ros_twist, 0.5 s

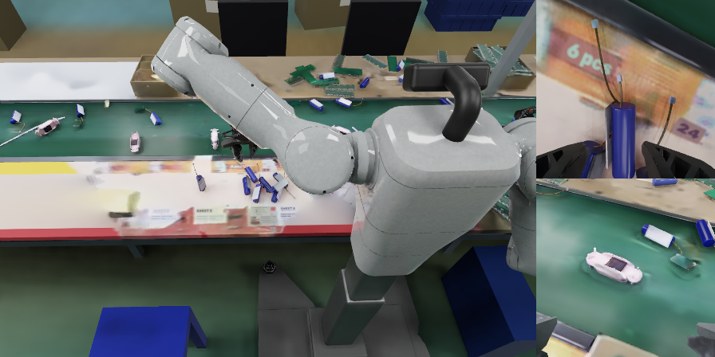R 365 -416 148, 77 28 -57, 36 -93 2, 79. L 335 351 73, -3 -1 -100, 45 -89 0, 31. Camera -407 294 886, 63 -1 -78, -1 -100 0

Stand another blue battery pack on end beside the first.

right_twist: {linear: {x: 0.000, y: 0.000, z: 0.000}, angular: {x: 0.00, y: 0.00, z: 0.00}}
right_gripper: {position: 0.079}
left_twist: {linear: {x: -0.001, y: -0.001, z: -0.019}, angular: {x: 0.00, y: 0.00, z: 0.00}}
left_gripper: {position: 0.031}
